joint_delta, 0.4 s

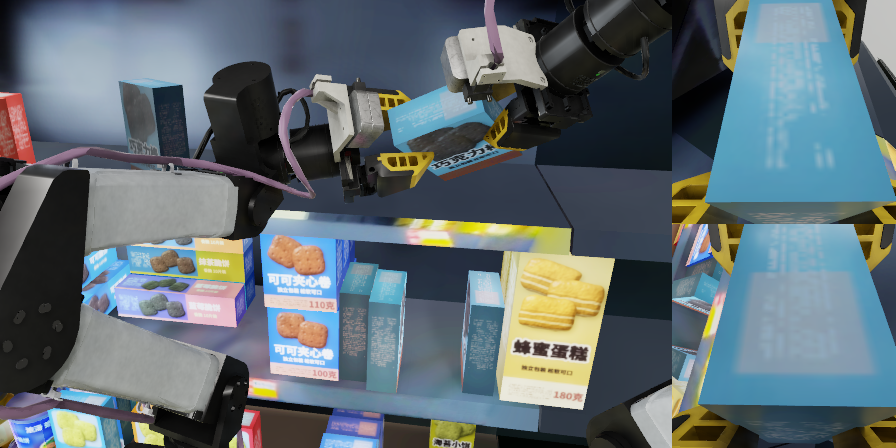R joints 38 55 87 -71 -4 -80, 174 -58 375, 56 54 -63, 61 25 75, 34. L joints -14 44 27 36 63 33, 182 13 350, 20 -97 15, -60 -24 -76, 45. Camera -401 4 487, 91 15 -38, 16 -99 0

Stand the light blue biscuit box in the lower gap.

R500502496504493504491 L500498499507498490523
